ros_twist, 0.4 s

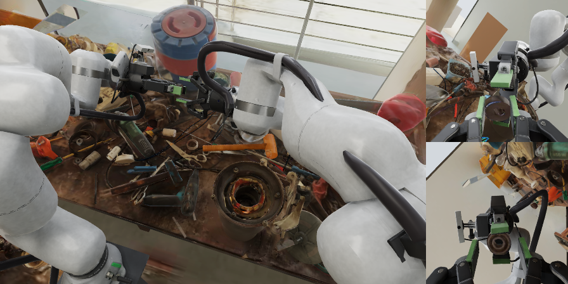R 484 212 372, 19 97 -17, -65 -1 -76, 58. L 486 219 366, 0 -100 0, -76 0 64, 36. Camera -84 -62 975, 55 17 -81, 29 -96 0

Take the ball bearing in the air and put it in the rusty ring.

right_twist: {linear: {x: -0.011, y: -0.108, z: 0.009}, angular: {x: -0.09, y: 0.00, z: -0.01}}
right_gripper: {position: 0.058}
left_twist: {linear: {x: 0.001, y: 0.102, z: -0.002}, angular: {x: 0.12, y: 0.13, z: 0.11}}
left_gripper: {position: 0.000}
